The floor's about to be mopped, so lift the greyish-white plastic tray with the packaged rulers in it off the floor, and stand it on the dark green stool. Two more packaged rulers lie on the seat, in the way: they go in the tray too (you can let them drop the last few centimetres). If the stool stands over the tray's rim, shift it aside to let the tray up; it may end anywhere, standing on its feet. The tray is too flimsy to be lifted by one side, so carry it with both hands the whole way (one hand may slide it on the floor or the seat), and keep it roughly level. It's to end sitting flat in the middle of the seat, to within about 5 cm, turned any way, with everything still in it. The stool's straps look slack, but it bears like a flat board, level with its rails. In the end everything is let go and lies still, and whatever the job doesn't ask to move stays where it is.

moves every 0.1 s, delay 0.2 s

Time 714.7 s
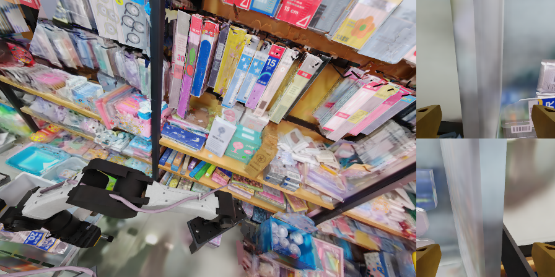C544 R431683283521598494595479477074 L344683302501599514597502478074

R497464501 L492465501501498503500
R493455501501499503500 L494462501501498502500
R493448500501499504500 L496459499
R493445500501499505500 L497458498
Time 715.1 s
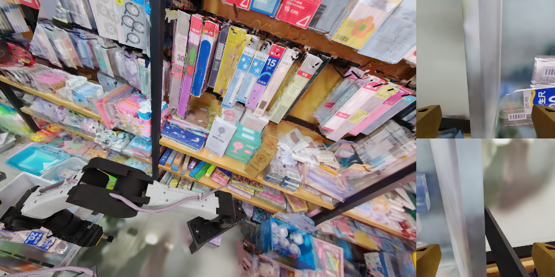C544 R434679283524597495594475477074 L344675302501599514597502478074

R495446501501499505500 L497457498501498503500
R499449501501499504500 L498458497501498503500
R502458501501499503500 L501466496
R503466501 L502475495
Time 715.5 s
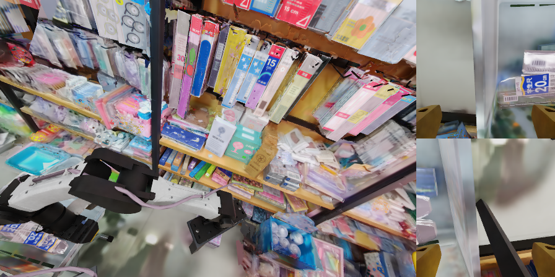C544 R433665283522597495595477477074 L344662302500599514597504478074

R501475501 L502486495
R500481501 L501493495
R499484501 L500495496
R499485501 L500495496
